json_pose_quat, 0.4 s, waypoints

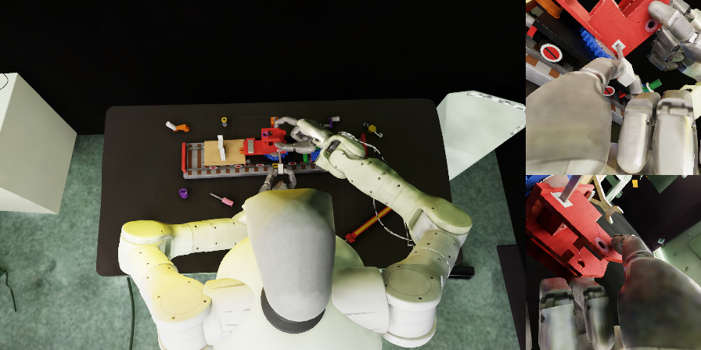R 504 -12 174, 0 94 -35, -100 1 2, 37, tips -34 -73 201, -31 -119 201, -15 -76 99, 4 -80 92, 22 -87 79. L 416 -15 112, 99 -4 17, -5 -100 2, 14, tips -31 92 191, -30 114 190, -12 79 97, 5 80 91, 24 86 80. Camera 3 52 1301, 32 -1 -95, -7 -100 -1
{"right": {"position": [0.504, -0.012, 0.174], "rotation": [0.401, -0.575, 0.586, 0.406], "gripper": 0.037, "thumb": [-0.034, -0.073, 0.201], "index": [-0.031, -0.119, 0.201], "middle": [-0.015, -0.076, 0.099], "ring": [0.004, -0.080, 0.092], "little": [0.022, -0.087, 0.079]}, "left": {"position": [0.416, -0.015, 0.112], "rotation": [0.026, 0.646, -0.007, 0.763], "gripper": 0.014, "thumb": [-0.031, 0.092, 0.191], "index": [-0.030, 0.114, 0.190], "middle": [-0.012, 0.079, 0.097], "ring": [0.005, 0.080, 0.091], "little": [0.024, 0.086, 0.080]}}

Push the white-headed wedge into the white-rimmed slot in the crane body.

{"right": {"gripper": 0.026, "thumb": [-0.034, -0.072, 0.201], "middle": [-0.015, -0.076, 0.100]}, "left": {"position": [0.423, -0.016, 0.112], "rotation": [0.027, 0.646, -0.008, 0.763], "gripper": 0.000}}
